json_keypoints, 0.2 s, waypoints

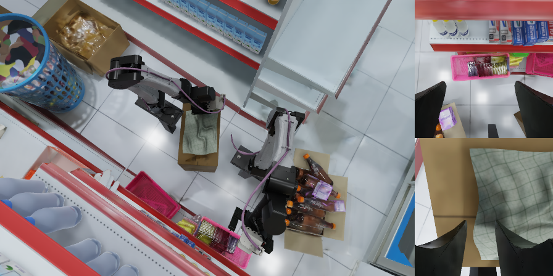R -107 -87 421, -20 37 -91, 88 48 1, 35. L 271 317 746, 85 1 -53, 0 -100 -2, 87. Camera 215 142 1619, -18 -11 -98, -53 85 0
{"right": {"points": [-83.0, -131.5, 530.2, -130.4, -100.3, 421.0, -82.6, -74.1, 421.3]}, "left": {"points": [168.9, 315.4, 809.6, 270.8, 263.1, 745.4, 270.8, 370.1, 747.3]}}

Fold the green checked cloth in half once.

{"right": {"points": [-80.0, -130.6, 521.4, -127.8, -100.6, 412.1, -80.1, -74.1, 412.1]}, "left": {"points": [168.9, 315.4, 809.6, 270.8, 263.1, 745.4, 270.8, 370.1, 747.4]}}
